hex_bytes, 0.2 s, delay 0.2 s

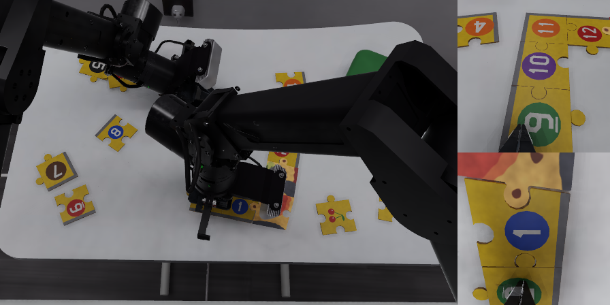R -11 697 248, -2 100 2, -20 1 -98, 0. L -4 699 420, 84 53 -11, -14 2 -99, 0. Camera 711, 2 91 42, 100 -2 0

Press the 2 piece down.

8507FD77E8028067508B57FC80080380D7F37F7FFF
